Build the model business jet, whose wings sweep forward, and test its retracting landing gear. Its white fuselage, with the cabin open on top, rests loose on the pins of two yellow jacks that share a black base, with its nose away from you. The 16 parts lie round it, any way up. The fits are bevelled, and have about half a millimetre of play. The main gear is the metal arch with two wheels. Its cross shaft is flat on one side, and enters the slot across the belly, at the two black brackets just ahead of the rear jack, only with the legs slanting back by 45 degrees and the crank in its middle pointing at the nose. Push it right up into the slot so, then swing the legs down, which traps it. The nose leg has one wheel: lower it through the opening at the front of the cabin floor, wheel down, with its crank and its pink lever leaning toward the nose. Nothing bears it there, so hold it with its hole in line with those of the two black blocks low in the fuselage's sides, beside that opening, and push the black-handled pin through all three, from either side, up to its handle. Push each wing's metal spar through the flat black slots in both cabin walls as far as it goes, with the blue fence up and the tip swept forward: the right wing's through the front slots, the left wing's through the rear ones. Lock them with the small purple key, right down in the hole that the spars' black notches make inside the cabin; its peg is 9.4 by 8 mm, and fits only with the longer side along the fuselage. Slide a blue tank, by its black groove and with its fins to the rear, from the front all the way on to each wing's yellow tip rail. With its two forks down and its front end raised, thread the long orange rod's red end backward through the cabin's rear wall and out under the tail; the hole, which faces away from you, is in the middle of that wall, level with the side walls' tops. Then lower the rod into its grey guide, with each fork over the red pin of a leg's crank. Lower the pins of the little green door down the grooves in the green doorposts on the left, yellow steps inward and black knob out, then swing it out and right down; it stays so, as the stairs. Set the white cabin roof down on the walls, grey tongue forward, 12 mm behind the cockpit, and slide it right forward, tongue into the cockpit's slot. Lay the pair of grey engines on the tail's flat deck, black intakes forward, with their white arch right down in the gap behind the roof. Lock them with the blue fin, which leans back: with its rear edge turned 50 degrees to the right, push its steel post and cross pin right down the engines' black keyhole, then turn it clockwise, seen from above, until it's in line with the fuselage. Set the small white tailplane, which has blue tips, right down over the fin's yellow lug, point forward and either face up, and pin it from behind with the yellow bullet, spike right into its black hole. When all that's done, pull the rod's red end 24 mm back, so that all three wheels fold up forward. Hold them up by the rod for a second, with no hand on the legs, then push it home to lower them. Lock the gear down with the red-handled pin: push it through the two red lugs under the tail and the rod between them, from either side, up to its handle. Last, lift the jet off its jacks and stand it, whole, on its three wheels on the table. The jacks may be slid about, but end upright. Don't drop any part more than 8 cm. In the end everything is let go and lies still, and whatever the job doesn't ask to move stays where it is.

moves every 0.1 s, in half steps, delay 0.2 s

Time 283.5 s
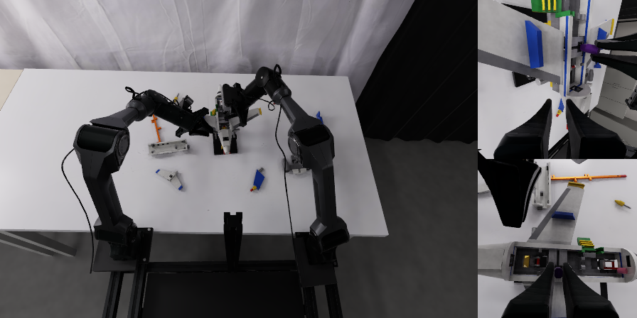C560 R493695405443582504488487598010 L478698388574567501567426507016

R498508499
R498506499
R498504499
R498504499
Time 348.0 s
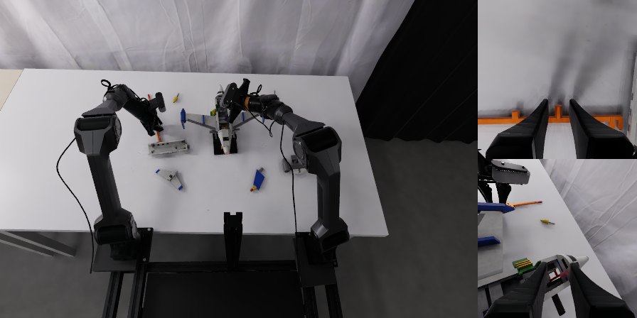C560 R490692422432547557539457582027 L425727415535593511531499405024

L502504501
L502504501
hold
hold
hold
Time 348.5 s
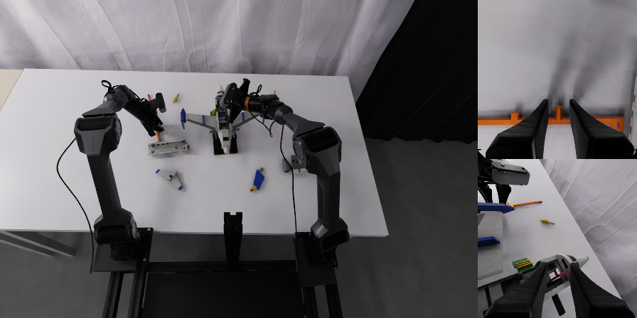C560 R490692422432547557539457582027 L425727416535593511531500405024

hold
hold
L500500500500500498475
L500500500500500498475
L500500498500500498488
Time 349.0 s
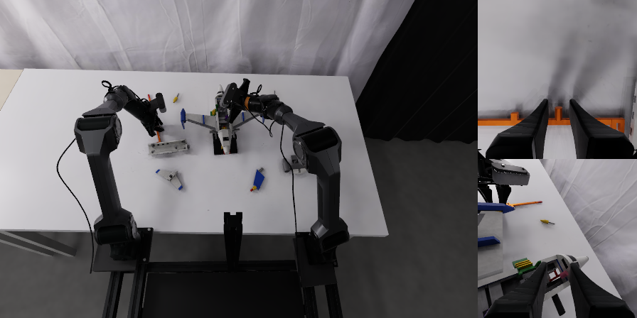C560 R490692422432547557539457582027 L425727416536593512532500405010

L498500500500500500493
L498500500500500500493
L498500499500500500493
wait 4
R502482493513494495500 L499480513
R503464489526488490500 L500460525
R506450482536484485500 L506440532506506507493
